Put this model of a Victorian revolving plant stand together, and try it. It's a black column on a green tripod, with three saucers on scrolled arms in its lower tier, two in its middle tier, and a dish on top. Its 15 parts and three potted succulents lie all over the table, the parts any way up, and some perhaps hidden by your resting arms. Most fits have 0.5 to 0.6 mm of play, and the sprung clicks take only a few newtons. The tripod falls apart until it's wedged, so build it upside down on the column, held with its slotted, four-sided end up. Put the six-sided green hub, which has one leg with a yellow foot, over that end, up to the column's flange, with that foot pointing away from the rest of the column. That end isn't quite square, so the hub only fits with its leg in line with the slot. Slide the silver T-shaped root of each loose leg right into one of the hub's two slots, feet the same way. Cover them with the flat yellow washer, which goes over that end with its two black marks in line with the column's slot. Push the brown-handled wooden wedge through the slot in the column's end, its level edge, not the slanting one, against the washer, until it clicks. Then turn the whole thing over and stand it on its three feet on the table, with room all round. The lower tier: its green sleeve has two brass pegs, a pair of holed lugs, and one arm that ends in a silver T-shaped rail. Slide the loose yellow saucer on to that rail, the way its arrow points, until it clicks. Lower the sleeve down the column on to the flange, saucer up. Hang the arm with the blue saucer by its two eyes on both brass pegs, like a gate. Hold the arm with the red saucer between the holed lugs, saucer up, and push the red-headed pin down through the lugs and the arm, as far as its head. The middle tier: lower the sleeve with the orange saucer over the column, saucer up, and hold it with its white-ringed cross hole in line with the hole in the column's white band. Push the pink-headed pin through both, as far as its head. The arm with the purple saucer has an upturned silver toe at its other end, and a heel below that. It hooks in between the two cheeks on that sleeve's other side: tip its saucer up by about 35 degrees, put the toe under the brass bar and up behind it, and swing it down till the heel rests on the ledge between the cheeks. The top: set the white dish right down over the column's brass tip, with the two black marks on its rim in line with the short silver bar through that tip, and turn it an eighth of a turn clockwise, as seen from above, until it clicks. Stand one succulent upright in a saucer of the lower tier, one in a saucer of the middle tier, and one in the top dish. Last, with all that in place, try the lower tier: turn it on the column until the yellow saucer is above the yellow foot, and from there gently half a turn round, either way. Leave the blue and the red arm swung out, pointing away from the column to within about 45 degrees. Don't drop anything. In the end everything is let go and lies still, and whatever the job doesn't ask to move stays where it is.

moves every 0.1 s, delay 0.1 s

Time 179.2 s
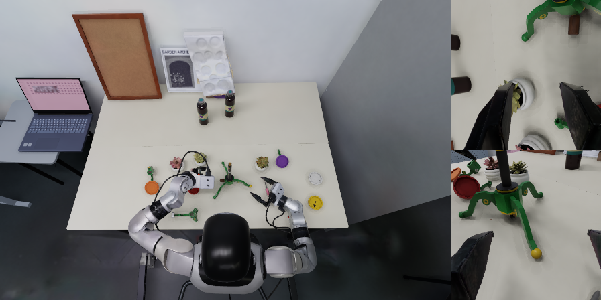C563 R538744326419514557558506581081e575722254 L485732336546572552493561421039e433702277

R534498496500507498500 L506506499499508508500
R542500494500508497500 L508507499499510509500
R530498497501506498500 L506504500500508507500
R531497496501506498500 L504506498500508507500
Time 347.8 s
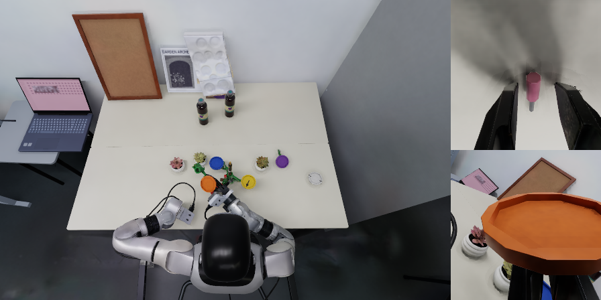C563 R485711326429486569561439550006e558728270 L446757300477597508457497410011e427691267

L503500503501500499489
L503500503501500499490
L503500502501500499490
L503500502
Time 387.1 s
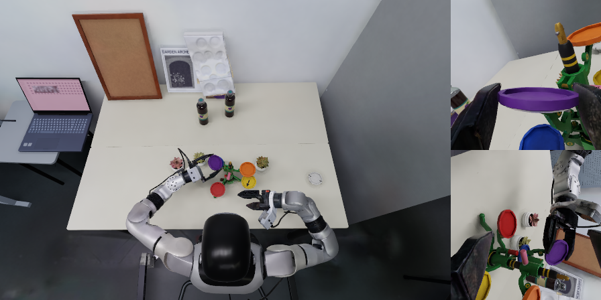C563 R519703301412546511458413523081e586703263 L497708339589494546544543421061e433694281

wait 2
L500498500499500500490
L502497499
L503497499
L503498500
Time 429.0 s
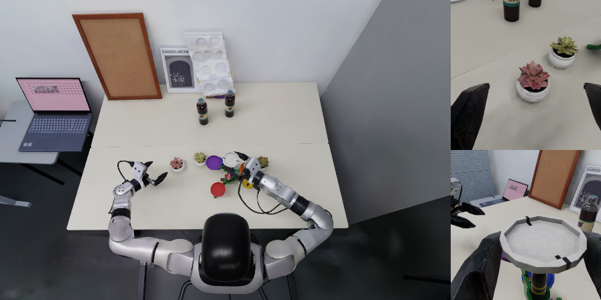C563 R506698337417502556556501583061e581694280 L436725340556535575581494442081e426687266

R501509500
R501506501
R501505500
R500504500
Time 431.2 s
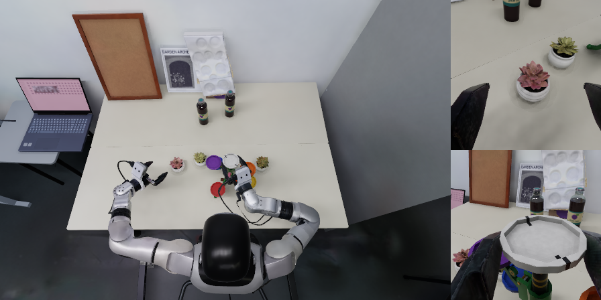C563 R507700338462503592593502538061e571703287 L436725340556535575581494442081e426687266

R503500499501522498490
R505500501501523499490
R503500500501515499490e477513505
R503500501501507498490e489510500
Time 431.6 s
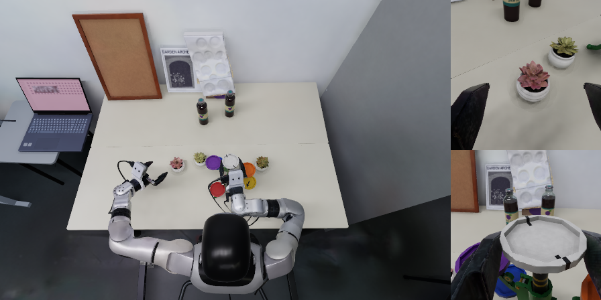C563 R508700338484503599599502516061e563706291 L436725340556535575581494442081e426687266

R502500501
hold
hold
hold
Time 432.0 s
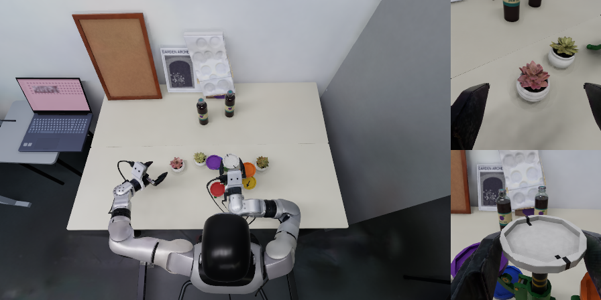C563 R508700338488503599599500512061e560708291 L436725340556535575581494442081e426687266

R500499499501500500522 L503509505499499500500
R500499499501500500522 L506519510499499501500
R500499499501500500518 L510530512497498504500
L509535511495496507500
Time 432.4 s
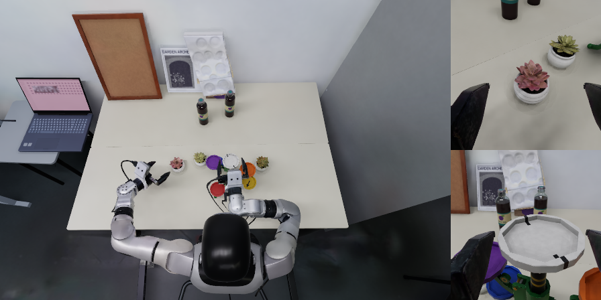C563 R508700338488502599599500512080e560709291 L438729342556536574581493442081e427690268

Re496510496 L510531508495497507500
R500499491e496514493 L513533507494497507500
R503497483 L514535506494496508500
R504495479 L516537506494495508500
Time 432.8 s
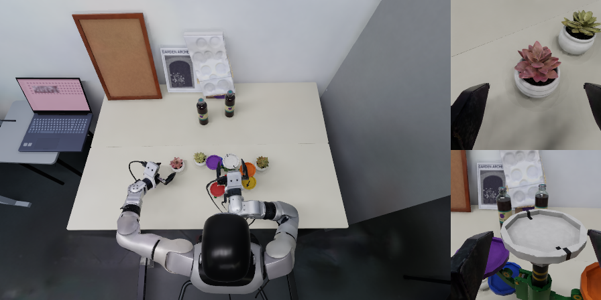C563 R508701336488503599599500512081e560712289 L442740345549545575584497446081e428694271

R505500479503498498500 L510523503496497506500
R505504480505495496500e511514483 L506510501498499503500
R511507486510493491500e525511476 L502502500
R514506491514492488500 L502501501
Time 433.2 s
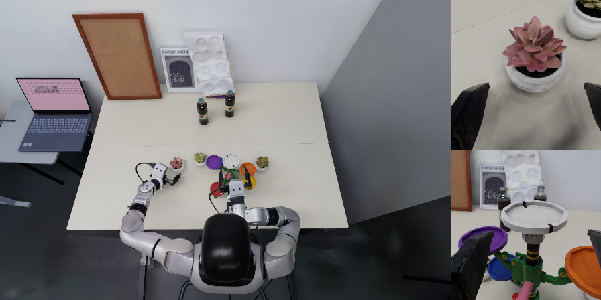C563 R511703329483499599598495516081e564714284 L444748346543551575587500450081e429696273

R525505497513496490500 L502500501
R529508498508498495500 L503500500
R531509499505500498500 L503500500
R525516499501500499500
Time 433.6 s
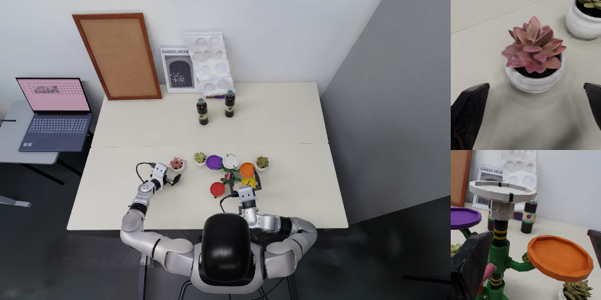C563 R522706329482490598597481516081e576713273 L445748346543551574586500450081e429696273

R520526500497500498500
R518534500494500497500
R513525500495500498500
R517518507494502497500
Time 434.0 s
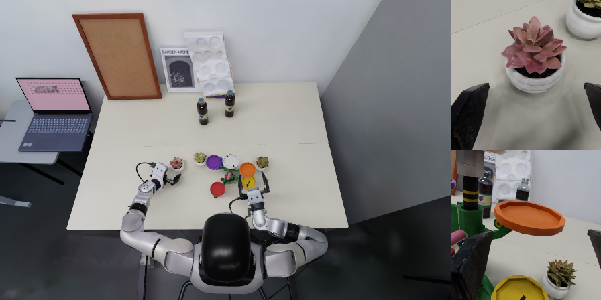C563 R530716329483496598596478516081e582710266 L445748346543551574586500450081e429696273

R524515515492503496500
R533517521490505495500
R524512516492504497500
R525510515491503496500
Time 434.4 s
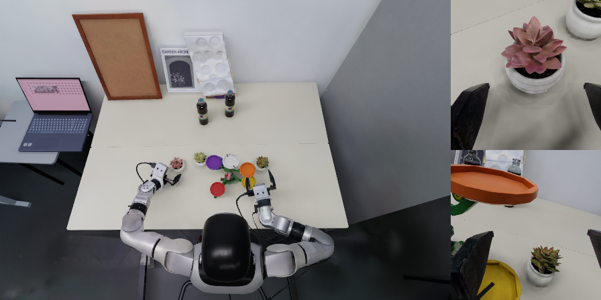C563 R539720334487505599595473514081e585705265 L445748346543551574586500450081e429696273

R529509517489502494500e508483495
R538510521488503492500e509478495
R525507513491502496500
R526511512489501495500
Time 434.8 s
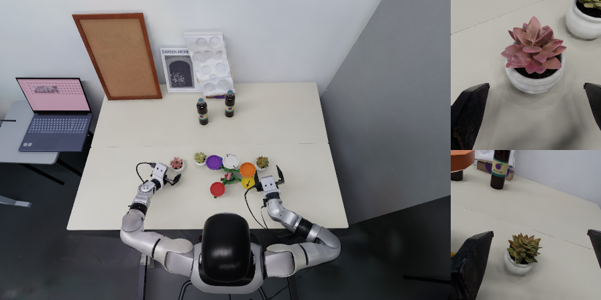C563 R547723339489516598594469516081e587700264 L445748346543551574586500450081e429696273

R529516512486500493500
R528515511487500493500
R530514508485499493500
R533512506484499492500
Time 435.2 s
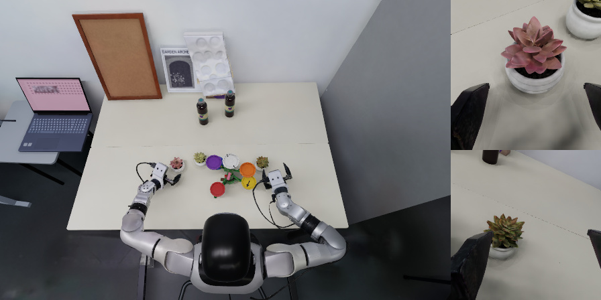C563 R555727341488531594591465523081e588694264 L445748346543551574586500450081e429696273

R530507505487500493500
R523501498490500496500
R521494493493500497500
R520490492494500497500
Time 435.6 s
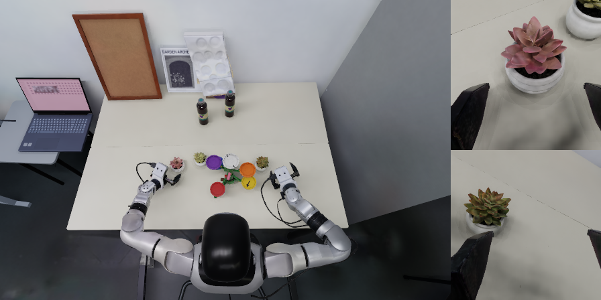C563 R564729341489545588587462530081e589688263 L445748346543551574586500450081e429696273

R513493493495500499500
R511494494496500500500
R511495495496500499500
R510494496
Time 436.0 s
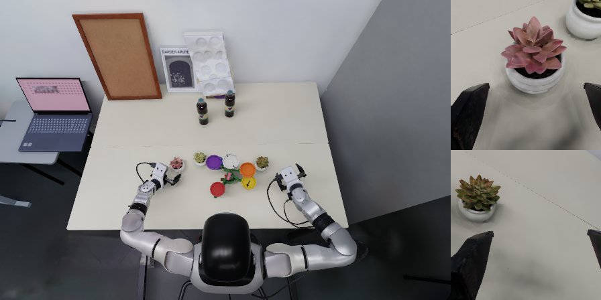C563 R569727338489552585585461534081e589681260 L445748346543551574586500450081e429696273

R509494497498501499500
R510494497498501499500
R509494497
R508496498498501500500
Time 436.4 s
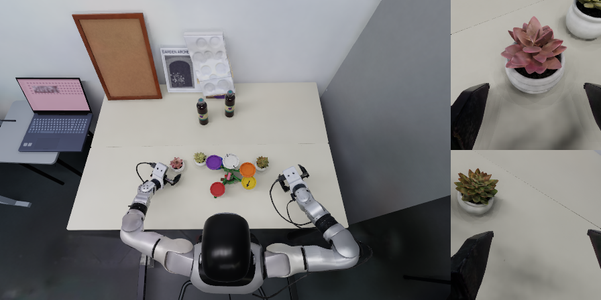C563 R570725337489554584585461536081e589678258 L445748346543551574586500450081e429696273

R506496500
R504498501
R505497501
R505497502
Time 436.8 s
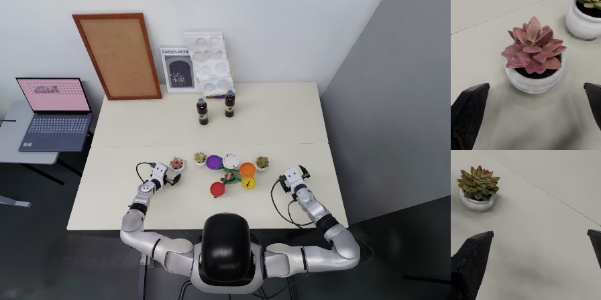C563 R571725336488555582585462538081e588677258 L445748346543551574586500450081e429696273

R504497502
R503498501
R503499501
R503499501
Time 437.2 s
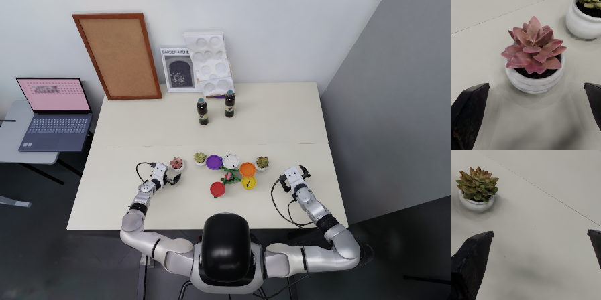C563 R571725336489555583585462537081e588676258 L445748346543551574586500450081e429696273

R502499501
hold
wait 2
L502503505
L505506509
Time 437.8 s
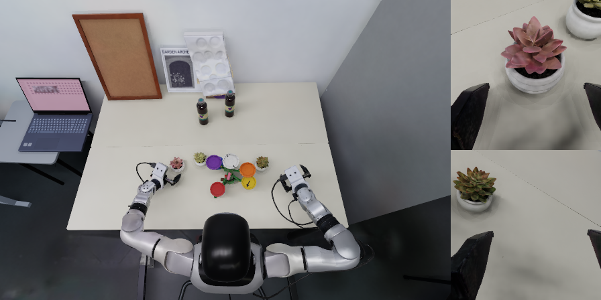C563 R571724337489555583585462536081e588676258 L445748347544551574586500449081e430697274

L506509513
L503509513
L502508512
L501507509
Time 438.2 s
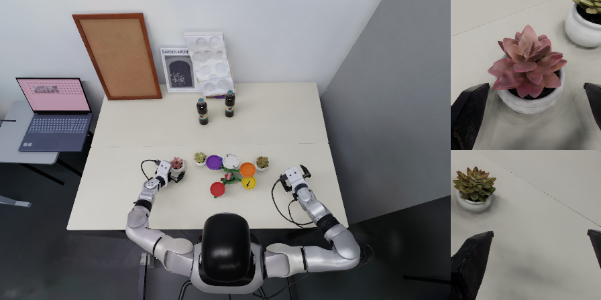C563 R571725337489555583585462536081e588676258 L449751351544550574586499449081e432700277

L500506508
L502506507
L502506507
L501506507
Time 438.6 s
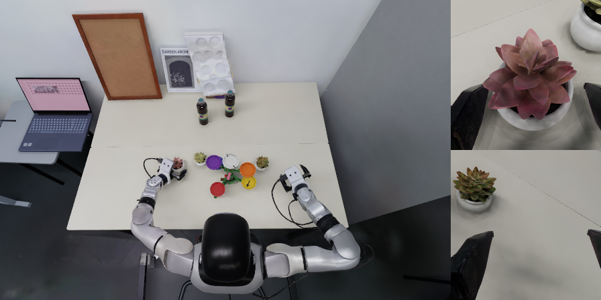C563 R571724337489555583585462536081e588676258 L451753354544550574586500449081e435702280

L500504504
L498502502
L498500500500501501460
L499500500500501501460
